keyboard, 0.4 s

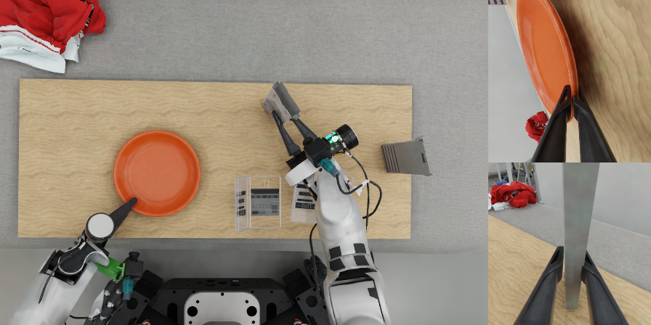R 96 742 80, -54 9 84, 84 0 54, 16. L -161 801 -76, 55 57 62, -36 82 -44, 4. Camera 830, 4 100 0, 100 -4 0

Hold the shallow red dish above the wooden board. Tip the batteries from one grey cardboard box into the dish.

R> a19 r29 s9 i11 q2 l14 x1 L> d6 r38 w12 e6 x4
